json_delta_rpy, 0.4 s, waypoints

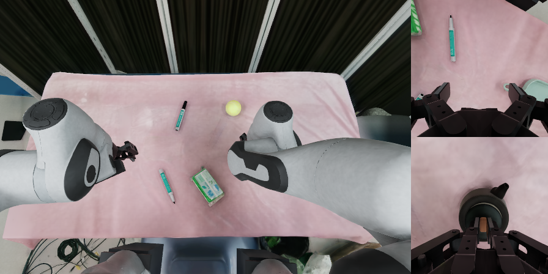R 425 -177 87, -1 0 -100, -68 -73 0, 10. L 321 254 228, 0 -1 -100, -48 88 0, 85. Camera 163 -14 881, 37 1 -93, 5 -100 1

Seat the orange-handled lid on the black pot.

{"right": {"position": {"x": -0.9, "y": -2.0, "z": -1.1}, "rotation": {"roll": -0.2, "pitch": 0.0, "yaw": 0.1}, "grip": 0.00}, "left": {"position": {"x": 0.0, "y": 0.0, "z": 0.1}}}
